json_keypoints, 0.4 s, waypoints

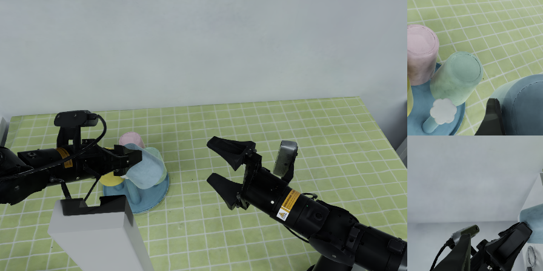R 177 -108 291, 67 74 -2, -3 -1 -100, 99. L 238 65 257, 55 -57 -61, -41 -82 40, 58. Camera -130 -55 727, 65 -7 -76, -10 -100 0
{"right": {"points": [96.2, -197.0, 293.8, 178.5, -107.8, 350.4, 175.1, -108.6, 231.5]}, "left": {"points": [171.6, 133.4, 330.3, 221.9, 32.9, 272.9, 254.1, 96.9, 242.1]}}

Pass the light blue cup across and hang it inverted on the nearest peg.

{"right": {"points": [96.2, -197.1, 293.9, 178.5, -107.9, 351.0, 175.1, -108.6, 231.0]}, "left": {"points": [204.6, 130.8, 338.2, 239.3, 57.7, 243.9, 279.3, 108.4, 241.5]}}
